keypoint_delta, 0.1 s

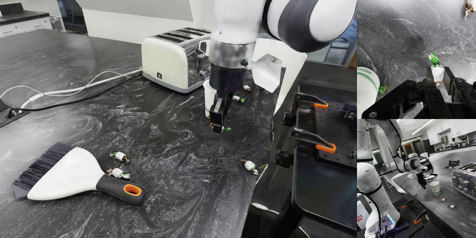R 104 327 417, -1 100 -1, -41 -1 -91, 20. Camera 385, 0 59 81, 100 0 0

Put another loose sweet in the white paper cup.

R515422523494500487511501523
